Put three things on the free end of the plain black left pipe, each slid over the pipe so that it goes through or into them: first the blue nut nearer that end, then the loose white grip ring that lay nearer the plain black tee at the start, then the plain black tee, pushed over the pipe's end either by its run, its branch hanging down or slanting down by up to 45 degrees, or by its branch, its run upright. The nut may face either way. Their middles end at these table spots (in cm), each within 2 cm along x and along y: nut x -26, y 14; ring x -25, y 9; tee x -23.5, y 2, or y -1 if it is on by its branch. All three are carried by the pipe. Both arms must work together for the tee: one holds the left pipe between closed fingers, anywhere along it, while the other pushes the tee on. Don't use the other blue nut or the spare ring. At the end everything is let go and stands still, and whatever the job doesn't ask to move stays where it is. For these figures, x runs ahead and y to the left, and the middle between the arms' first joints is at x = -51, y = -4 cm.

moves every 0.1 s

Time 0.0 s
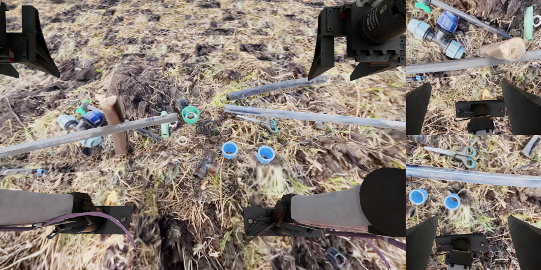C561 R568562324502589546600499498087 L409560326500587549600500500087

R490510497496491497500 L500506498497492497500
R480520493492481493500 L501513496494483494500
R473526490489473490500 L501518494492476491493
R473524489490470487500 L500520494491472490493
R474521488492469486500 L500520494491471490493
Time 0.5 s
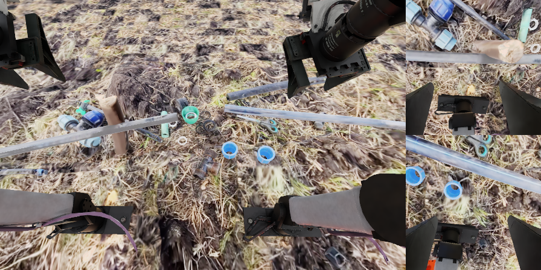C561 R559571322498594533598495521087 L410565324499590543598493517081

R475521487492469485500 L500520495491470490500
R476520488493469485495 L500520495491470490494
R477520489494469485495 L499520495491469490500
R477520490494469486495 L498520494491469490494
R477521491494469486500 L498520494491468490500
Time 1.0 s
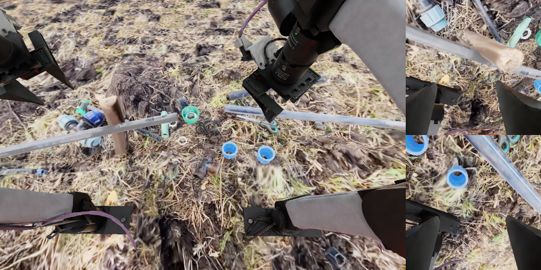C561 R545583315502599517575487565082 L411574322498596529582485554072

R476522492494469486500 L499520494490469490494
R476525492493468485500 L500520495490469490500
R475527493493469484500 L500520495491469489494
R475527494492469484500 L501520495491469489500
R475527494493469484495 L502519496491469489495
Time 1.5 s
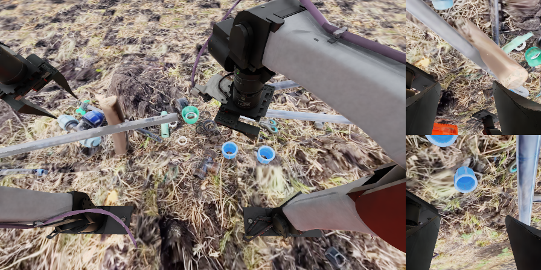C561 R532594311514599508539487591080 L411582319501599516554486583064

R475527494494468485495 L503518497492470489500
R475527494494468485500 L503518497492470488494
R474526494494468485500 L503519497492470488500
R474527494494468485500 L503518499492470488494
R473527494494468485500 L504518500493470489500
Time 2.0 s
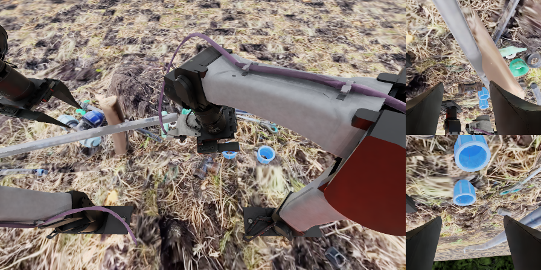C561 R520606306528596507496494600077 L412590315510599505519493598056

R481530497495471486500 L503519500493470489494
R489532500496474488500 L503520499492470489500
R500527503498482491500 L502519501495477491500
R505520504499488493500 L502518503498485494500
R505510504500493496500 L502510504500491497500
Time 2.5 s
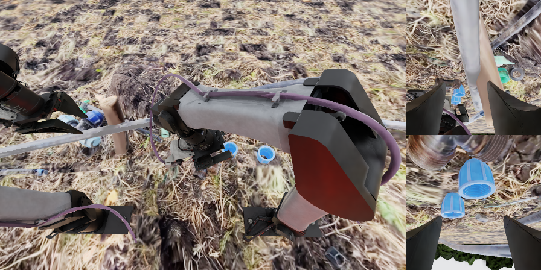C561 R516617306536593509471501596077 L413598314519598500491502600051

R503504503500495497500 L501503503501495498500
R502501503501497498500 L500500503501496499500
R502501503501497498500 L500500502502498499500
R502501503501498498500 L500500502
R502501502501498498500 L500499502
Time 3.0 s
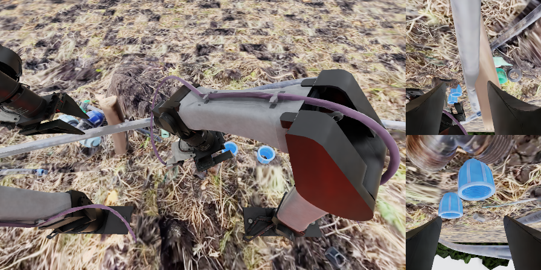C561 R517618306537592510469502595077 L413599315520598500489502599051

R501501502 L500498502
L500498501
hold
hold
hold
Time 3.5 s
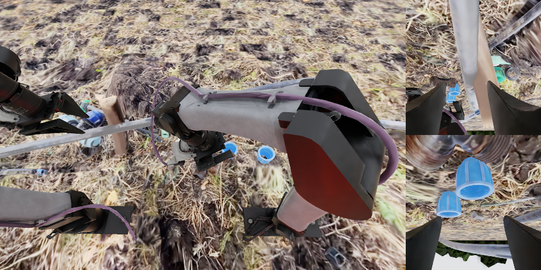C561 R517618307538592511468502595077 L413599315521598502488501599051

hold
hold
hold
R498508503496500496500 L501509499
R497516508492500493500 L503518498
R499521509493500494500 L505524496
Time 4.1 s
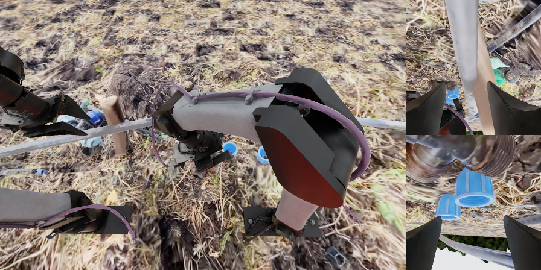C561 R517622307542590508468507594077 L413602315520598503488500599051

R502517508497500499500 L505523496
R502509506 L505516497
R506508503 L505512498
R508508501 L504510499
R508508502 L504510499
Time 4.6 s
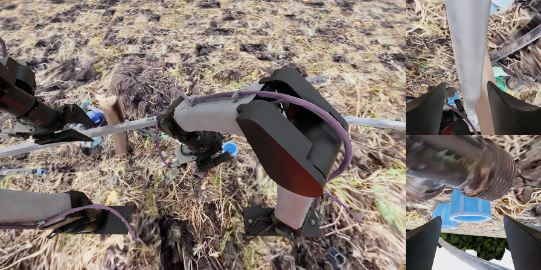C561 R518628308544590506467510594077 L413610314520598503486500599051

R507507502 L505509499
R505505502 L505507499
R505505502 L504506499
R506506502 L504507500
R507507502 L504507500
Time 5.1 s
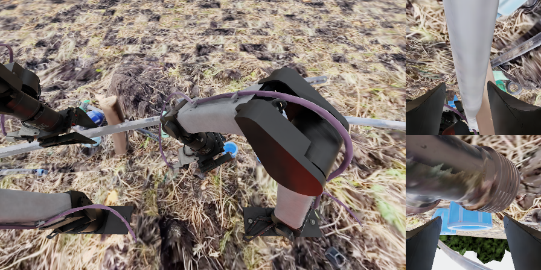C561 R519631308543590506467510594077 L413613314520598503485500599051

R506505501 L504505499
R504502501 L504503499
R503500502 L504501500
R503500502 L504501501
R502500502500501500460 L504501501499501500461
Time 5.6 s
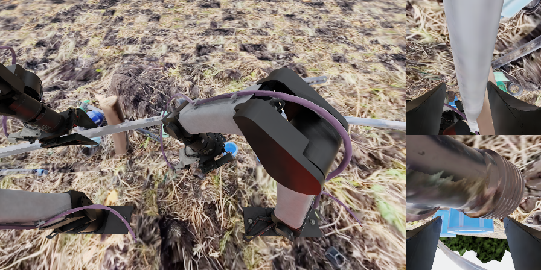C561 R520632308544590506467510594068 L414614314520598503486500599043

R502500502500501500460 L503500500499501500461
R502500502500501500478 L502500499499501500479
R501499501500501500486 L502500495497501499491
R501500501500501500486 L502500495497501499490
R501500501500501500486 L502500495497501499490
L502500496
L502500496
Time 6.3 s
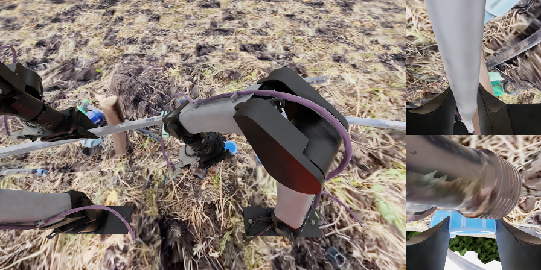C561 R520632309543590506467510594052 L414614316520598505485497599023

L502500496
L502500497
L501501497
L501501497
L501501497
L501501497
L502501497
L502501497
L501501497
L501501497
L502501497
R500485500499501502490 L502501497
R500471500498502504490 L501501497
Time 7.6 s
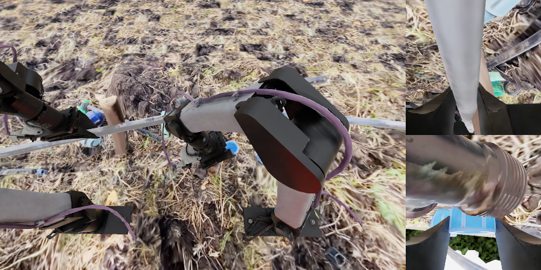C561 R521632309544590504468511594052 L414614316520598505485498599023

R491457505497503513490 L501501497
R477449510498504523490 L502501497
R467451515497505532490 L502501497
R462459515494505537490 L501501497
R459466514492504539490 L501501497
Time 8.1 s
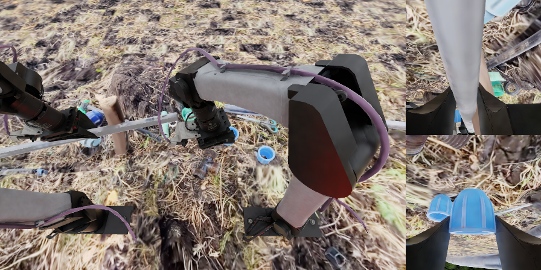C561 R518617315526597497475510596052 L414614316520598505485498599023

R457467512491503541490 L502501497
R454464512493501543490 L502501497
R452461512495500544490 L501501497
R450458512497498545490 L501501497
R448455512500496545490 L502501497
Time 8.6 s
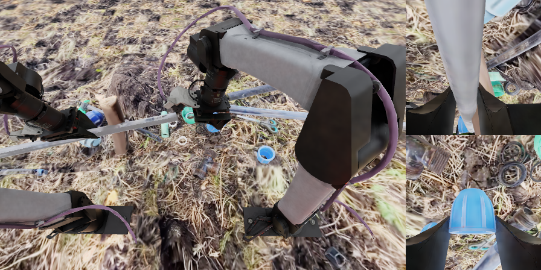C561 R506609324476596488479507597052 L414614316520598505485498599023

R447455512502496545490 L502501497
R447456510502495543490 L501501497
R456466501502495533490 L501501497
R464475494501495523490 L501501497
R475480489500496515490 L502501497
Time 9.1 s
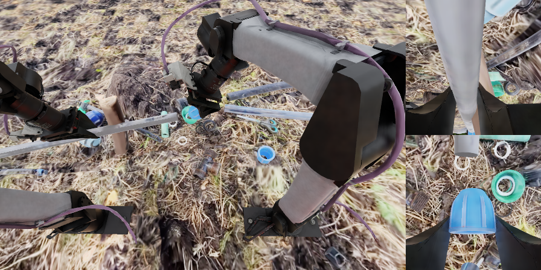C561 R494603331444582490477496597052 L414614316520598505485498599023

R484483487499497510490 L502501497
R487483488500498508490 L501501497
R488483489500498507490 L501501497
R488483489500498507490 L502501497
R488482489500498507490 L501501497
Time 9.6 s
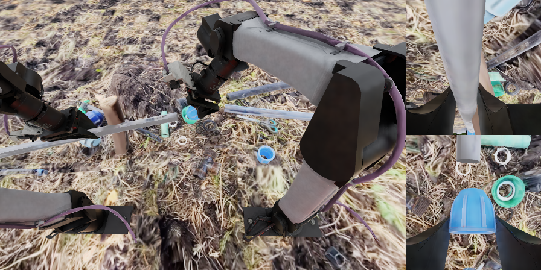C561 R493602330441580489477496597052 L414614316520598505485498599023

R490484490501498506490 L501501497
R493489493500499504490 L501501497
R497496496 L502501497
L502501497
R500502500 L501501497
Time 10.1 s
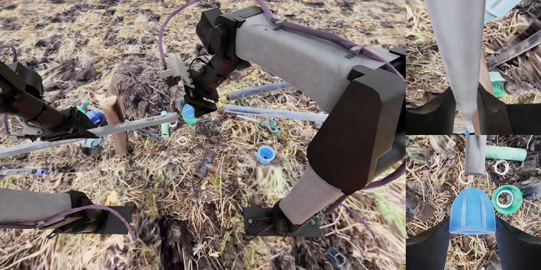C561 R490598328437577489476495597052 L414614316520598505485498599023

R500502500 L501501497
R500502500 L502501497
R500502500 L502501497
R501502501 L501501497
R501502501 L501501497
R501502501 L501500497
R501502501 L502501497
R501502501 L501501497
R496501500498502500490 L501501497
R492499500496505500490 L501501497
R490498500495506499490 L501501497
R491498501495506500490 L502500497
R490498504497505500490 L502501497
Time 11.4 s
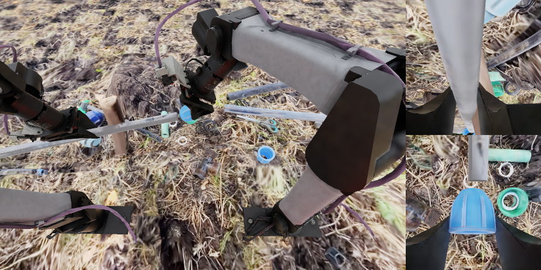C561 R489598326437577488480499598052 L414614316520598504485498599023

R489498505497504500490 L501501497
R489498505498503500490 L501501497
R490499505 L502501497
R491499505 L501501497
R492499506 L502501497
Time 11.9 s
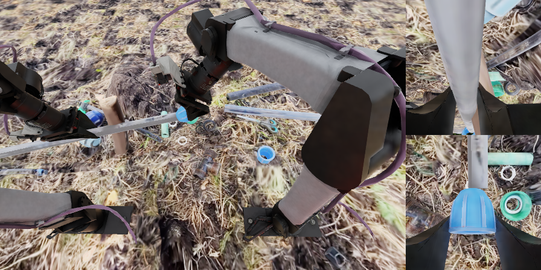C561 R486599326437577487483503599052 L414614316520598504485498599023

R494499507 L502501497
R496499507 L501501497
R496499507 L501501497
R496498507 L501501497
R496498507 L501501497
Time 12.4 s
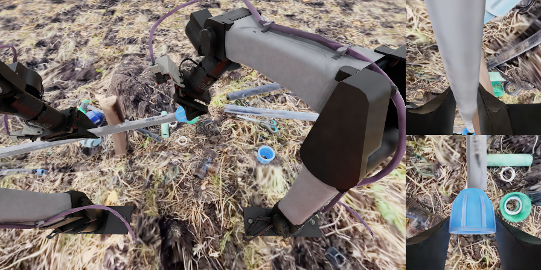C561 R485599326437577487484503599052 L414614316520598504485498599023

R497499506 L502501497
R499500504 L501501497
R500500502 L501501497
L501501497
L501501497
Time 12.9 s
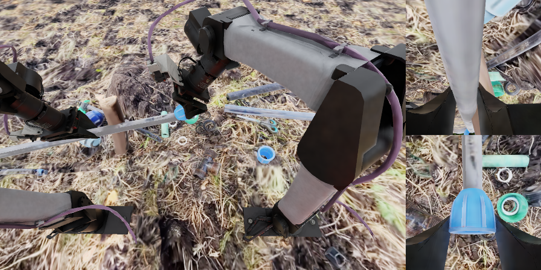C561 R485598327437577488484502599052 L414614316520598504485498599023

L502501497
L502501497
L501501497
R499505500 L501501496
R499509501 L502501497
R501513499 L502501497
R502517496 L501501497
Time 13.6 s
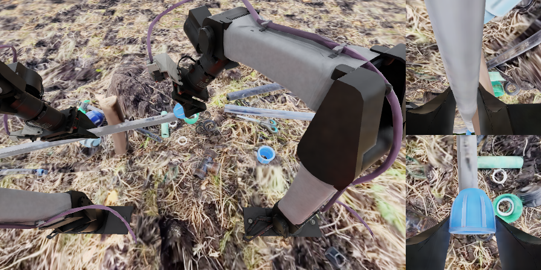C561 R484599329436577490484499599052 L414614316520598504485499599023

R502516495497500498490 L501501497
R502513494497500499490 L501501497
R501512494497500500490 L501501497
R500513494497500502490 L501501497
R500512493496499505490 L501501497
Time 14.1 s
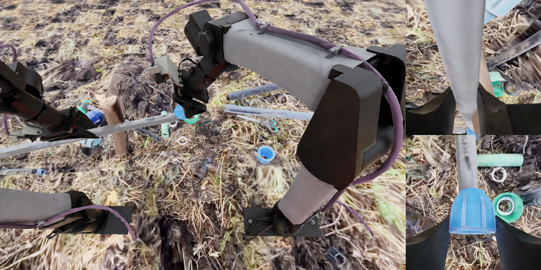C561 R484601329436576491485499599052 L414614316520598504485499599023

R500511492495499509490 L501501497
R499510492495498511490 L501501497
R497509491495498512490 L501501497
R495508490495498511490 L501501497
R493507489496497510490 L501501497
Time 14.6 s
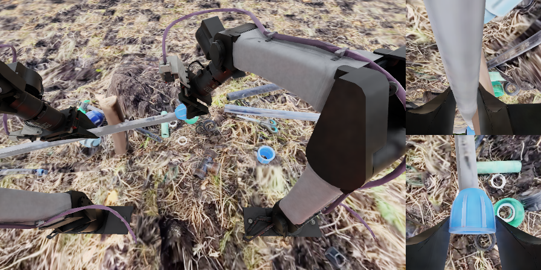C561 R485602330427568491487500599052 L414614316520598504485499599023

R489506489496497510490 L501501497
R486504488496496511490 L501501497
R486504487495496509490 L501501497
R486503486496495508490 L501501497
R486503486497495507490 L501502497
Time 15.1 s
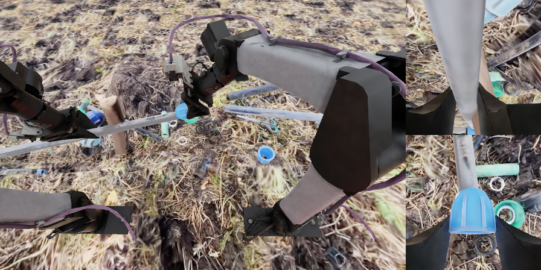C561 R485602330424564492489500599052 L414614315520598504484499599023

R486502486497494506490 L501502497
R486502486497494506490 L501501497
R486502487497494506490 L501501497
R486502486497494506490 L501502497
R486502486497494506490 L501502497
R486503486497494506490 L501502497
R486503486497494506490 L501502497
R486502486497494506490 L501501497
R486502486497494506490 L501501497
R486502487497494506490 L501502497
R486503487497494506490 L501502497
R490502489497494506490 L501501497
R495501492497494506490 L501501497
R498501494498494505490 L501501497
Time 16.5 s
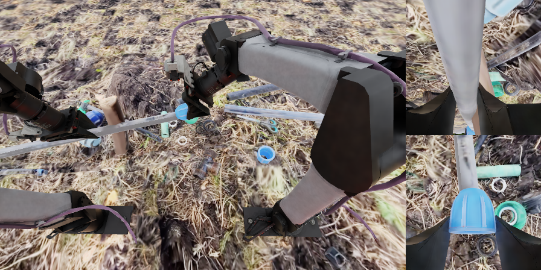C561 R485602329423562490489502599052 L414614315520598504485499599023

R500501498499494505490 L501501497
R502501501499495504490 L501501497
R502502501500496503490 L501501497
R504502503501498502490 L501501497
R507501504 L501501497
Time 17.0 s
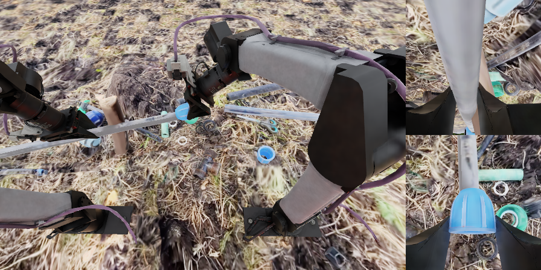C561 R485602329421560487485502599052 L414614316520598504485499599023

R509501505 L501501497
R509501505 L501501497
R509502506 L501501497
R506501504 L501501497
R504500501 L501501497
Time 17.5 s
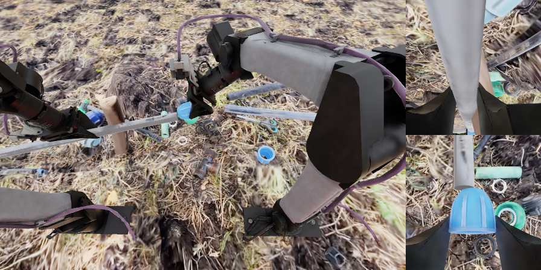C561 R486602330421560487484501599052 L414614316520598504485499599023

R504500500 L501501497
R504500500 L501501497
R504500500 L501501497
R503499500 L501501497
L501501497
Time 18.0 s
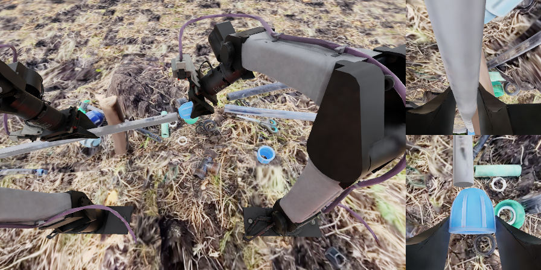C561 R487602331421560487484501599052 L414614316520598504485499599023

L501501497
L501501497
R499499499 L501501497
L501501497
L501501497
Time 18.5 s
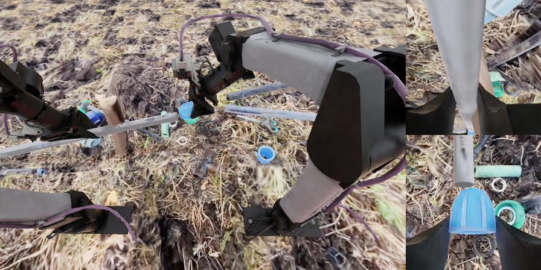C561 R487602331421560486484501599052 L414614316520598504485499599023

L501501497
L501501497
R501496497500500493490 L501501497
R502492495501500487490 L501501497
R503489498505501481490 L501501497
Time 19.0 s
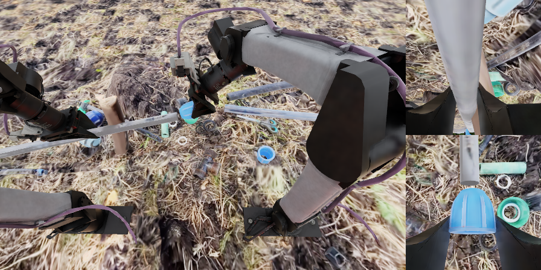C561 R488599329425564485484504599052 L414614316520598504485499599023

R502490498507500478490 L501501497
R503497500506501483490 L501501497
R504503505505502488490 L501501497
R505507504502503492490 L501501497
R503505503502502494490 L501501497
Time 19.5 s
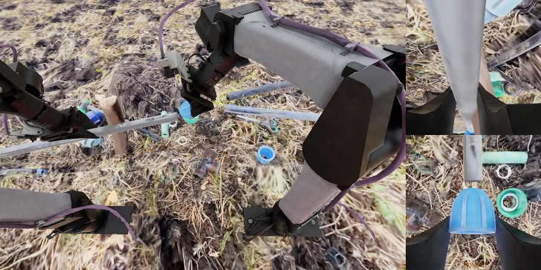C561 R488597328434574487483502599052 L414614316520598504485499599023

R502503502501501496490 L501501497
R501503501501501496490 L501501497
R500502501 L501501497
L501501497
L501501497
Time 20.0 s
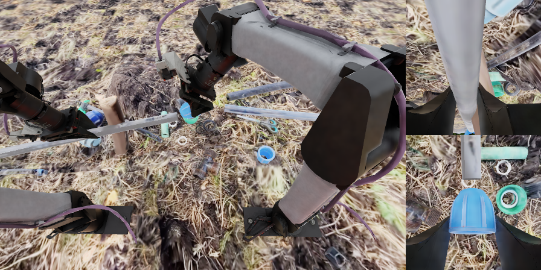C561 R489598328437577489484502599052 L414614316520598504485499599023

L501501497
L501501497
L501501497
L501501497
R496500499 L501501497
R493501498 L501501497
R491501498 L501501497
R490501499 L501501497
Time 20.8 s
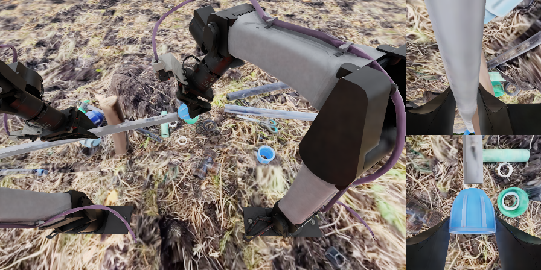C561 R487598327438577488484503599052 L414614316520598504485499599023

R493501501 L501501497
R493501501 L501501497
R493502501 L501501497
R494501501 L501501497
R497501501 L501501497
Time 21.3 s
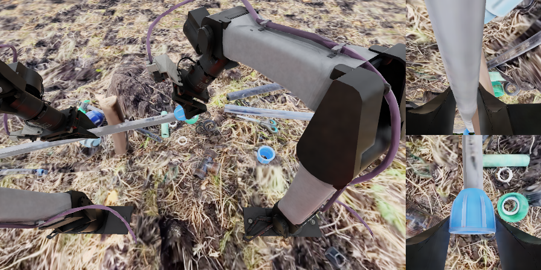C561 R484599327438577488484503599052 L414614316520598504485499599023

R499501502 L501501497
R499501502 L501501497
R499500502 L501501497
L501501497
L501501497
L501501497
L501501497
L501501497
L501501497
L501501497
L501501497
R501506500 L501501497
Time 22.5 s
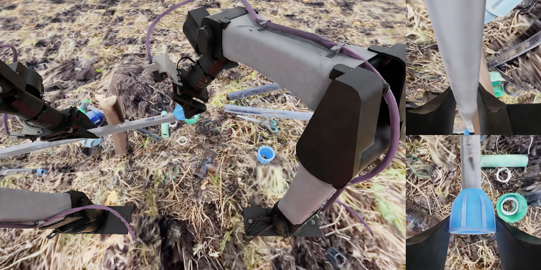C561 R484599328437577489484502599052 L414614316520598504485499599023

R501511501 L501501497
R503515499 L501501497
R503516497 L501501497
R502514496 L501501497
R501510496 L501501497
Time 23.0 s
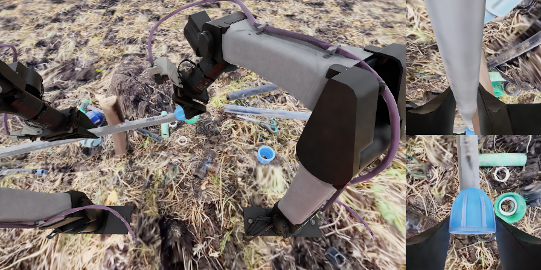C561 R484601329437577490485501599052 L414614316520598504485499599023

R500509496 L501501497
R500509496498499502490 L501501497
R500510496498499505490 L501501497
R499510495497499509490 L501501497
R499509494496499511490 L501501497
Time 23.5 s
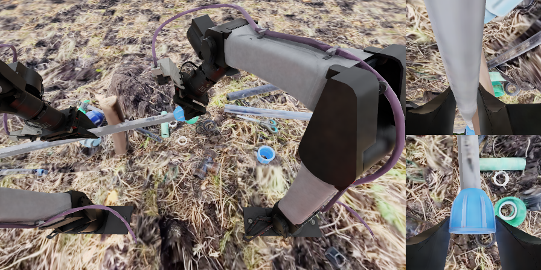C561 R483602328432573489484500599052 L414614316520598504485500599023

R501508495496499510490 L501501497
R502506495497500509490 L501501497
R500503495498500508490 L501501497
R499501495498500507490 L501501497
R498499495498501507490 L501501497
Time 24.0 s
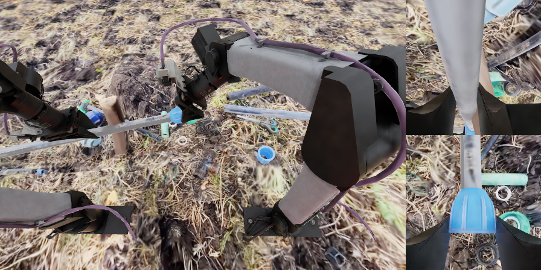C561 R480604328424564486483501598052 L414614316520598503485500599023

R500499496498501506490 L501501497
R503499496498501503490 L501501497
R505498497 L501501497
R506498498 L501501497
R506498498 L501501497
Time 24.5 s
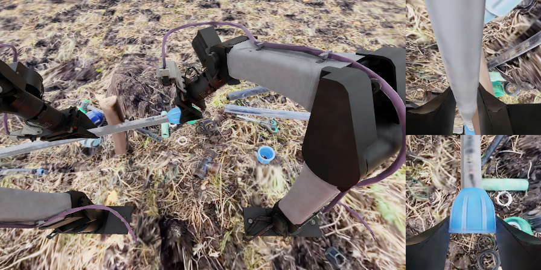C561 R479604327422560485482502598052 L414614316520598503485500599023

R506498498 L501501497
R505498499 L501501497
R505498499 L501501497
R503499499 L501501497
L501501497
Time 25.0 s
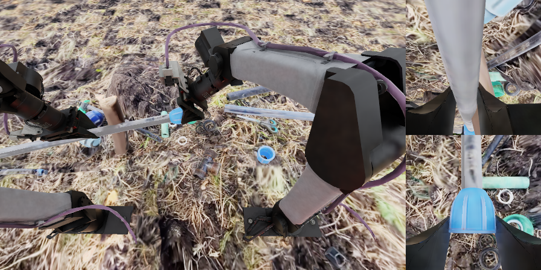C561 R480604327421560485483503599052 L414614316520598503485500599023

L501501497
L501501497
L501501497
L501501497
R495499500501500502490 L501501497
R490500499501499504490 L501501497
R484500496501499505490 L501501497
R478501495500498506490 L501501497
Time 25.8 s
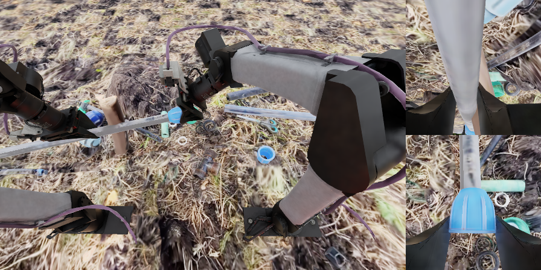C561 R478604327419557487484499599052 L414614316520598503485500599023

R469501492499498505490 L501501497
R463503491498499503490 L501501497
R459504491497500501490 L501501497
R457507492496500500490 L501501497
R456508493496500500490 L501501497
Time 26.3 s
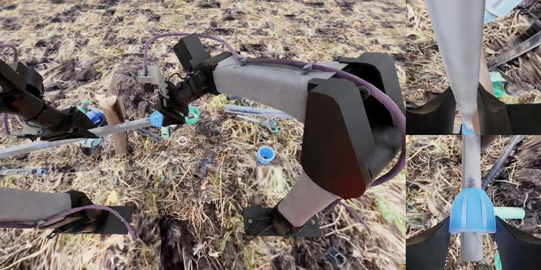C561 R464604324417554487482495598052 L414614316520598503485500599023

R456508495496501499490 L501501497
R457508496496501499490 L501501497
R457508496496502499490 L501501497
R464508497497502499490 L501501497
R471507498497501498490 L501501497
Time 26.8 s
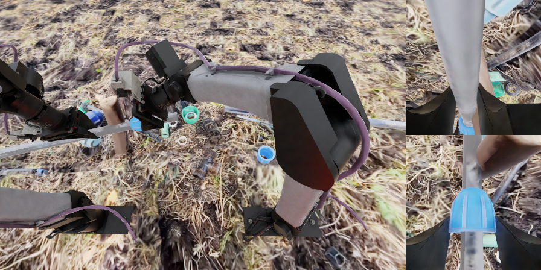C561 R451605322416553486482497598052 L414614316520598503485500599023

R478507500497501498490 L501501497
R482506501 L501501497
R486506500 L501501497
R489505500 L501501497
R490506501 L501501497
